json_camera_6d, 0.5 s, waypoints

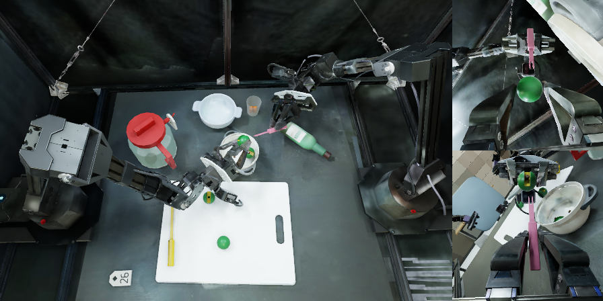R 141 -69 819, -62 75 -22, -52 -19 83, 13. L 46 -21 765, 74 -62 27, -46 -19 87, 35. Camera 811, -1 -44 -90
{"right": {"position": [0.141, -0.069, 0.819], "rotation": [-0.585, -0.633, -0.507, -0.519, -0.188, 0.834], "gripper": 0.013}, "left": {"position": [0.046, -0.021, 0.765], "rotation": [0.484, 0.765, 0.424, -0.465, -0.186, 0.866], "gripper": 0.035}}

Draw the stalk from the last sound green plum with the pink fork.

{"right": {"position": [0.141, -0.068, 0.819], "rotation": [-0.587, -0.632, -0.507, -0.520, -0.186, 0.834], "gripper": 0.000}, "left": {"position": [0.044, -0.025, 0.770], "rotation": [0.489, 0.751, 0.444, -0.480, -0.193, 0.856], "gripper": 0.031}}
